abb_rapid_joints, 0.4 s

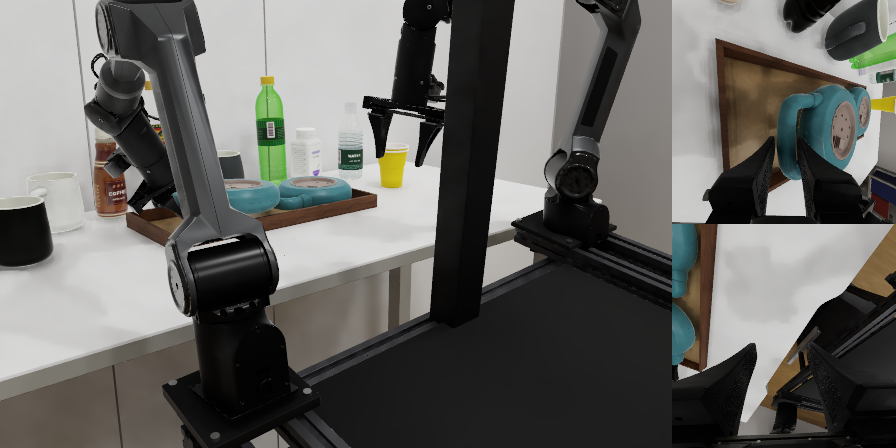R joints 44 78 -61 1 69 108, 189 -124 143, 10 10 -99, -90 -42 -14, 59. L joints -8 113 -81 -42 45 12, 441 130 53, 25 -57 -78, 0 -81 59, 28. Camera -533 597 315, 75 -61 -27, -63 -77 0
T_ROB_R: MoveAbsJ [43.9,78.1,-60.7,0.9,68.9,108.0], vmax, fine, tool0;
T_ROB_R: g_MoveTo 59.3;
T_ROB_L: MoveAbsJ [-8.4,112.9,-81.1,-41.8,45.1,12.2], vmax, fine, tool0;
T_ROB_L: g_MoveTo 27.6;

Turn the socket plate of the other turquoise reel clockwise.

T_ROB_R: MoveAbsJ [43.9,78.0,-60.7,0.9,68.9,108.0], vmax, fine, tool0;
T_ROB_R: g_MoveTo 59.5;
T_ROB_L: MoveAbsJ [-8.3,113.1,-81.1,-41.9,45.1,12.4], vmax, fine, tool0;
T_ROB_L: g_MoveTo 0.0;
